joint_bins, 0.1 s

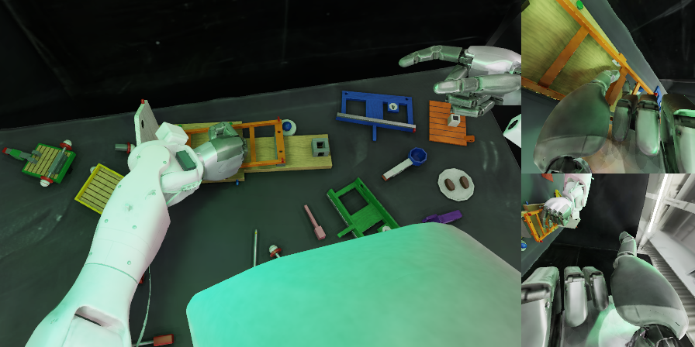R joints 38 -68 59 88 -26 33 -17, 480 -247 313, -7 99 -13, -83 1 56, 95, tips -61 -42 198, -63 -158 198, -25 -78 97, -5 -81 91, 14 -86 82. L joints 46 -17 45 54 130 -45 15, 592 56 51, 85 -18 -50, -14 -98 12, 14, tips -43 83 193, -43 105 193, -27 76 99, -5 78 94, 13 84 84. Camera 159 60 799, 41 -7 -91, -17 -98 0

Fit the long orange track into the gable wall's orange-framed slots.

128 128 128 128 128 128 128 255 128 128 128 128 128 128 128 128 128 128 128 128 128 128 128 128 128 127 129 125 130 127 0 128 128 128 128 128 128 128 128 128 128 128 128 128 128 128
